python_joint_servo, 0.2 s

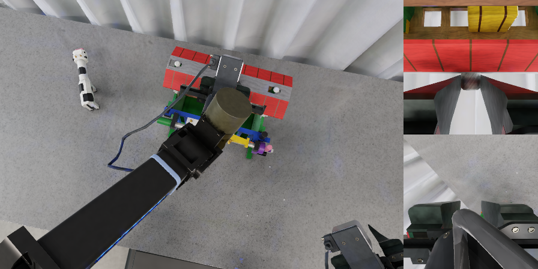R joints -12 61 37 -26 -1 -57, 290 -316 258, 64 -12 -76, -52 66 -54, 34. L joints -34 134 97 4 -24 -15, 561 -33 224, 87 -9 -49, 10 99 -1, 24. Camera 311 -16 768, 21 3 -98, 18 -98 1
right.servo_j([-0.207, 1.056, 0.652, -0.455, -0.010, -1.000])
right.gripper.move(0.034)
left.servo_j([-0.585, 2.334, 1.698, 0.073, -0.415, -0.254])
left.gripper.move(0.024)

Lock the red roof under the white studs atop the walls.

right.gripper.move(0.035)
left.servo_j([-0.586, 2.338, 1.705, 0.065, -0.439, -0.259])
left.gripper.move(0.000)
